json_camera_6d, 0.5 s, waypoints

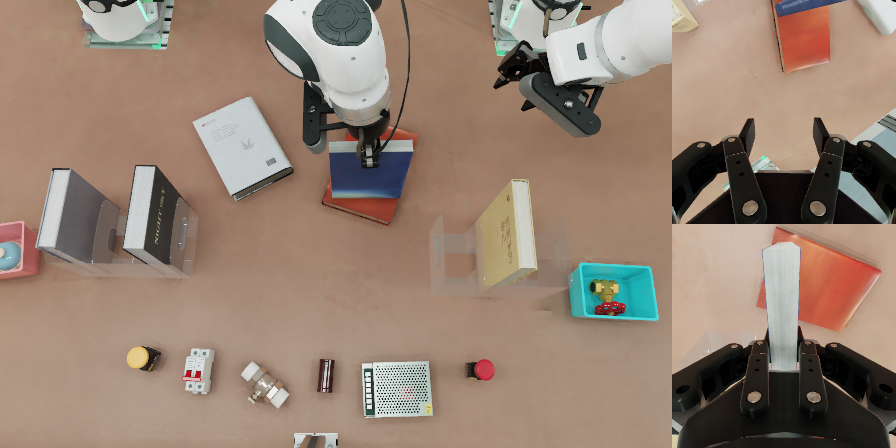R 69 -130 897, 16 31 94, 1 -95 31, 25. L 296 -217 819, -30 4 95, -81 -54 -23, 60. Camera 1045, 0 -31 -95
{"right": {"position": [0.069, -0.130, 0.897], "rotation": [-0.987, 0.045, 0.155, 0.006, -0.949, 0.315], "gripper": 0.025}, "left": {"position": [0.296, -0.217, 0.819], "rotation": [-0.506, 0.841, -0.193, -0.809, -0.540, -0.231], "gripper": 0.060}}

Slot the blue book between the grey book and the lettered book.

{"right": {"position": [0.003, -0.176, 0.875], "rotation": [-0.966, 0.236, 0.106, -0.195, -0.934, 0.300], "gripper": 0.000}, "left": {"position": [0.296, -0.217, 0.818], "rotation": [-0.506, 0.841, -0.193, -0.809, -0.540, -0.231], "gripper": 0.060}}
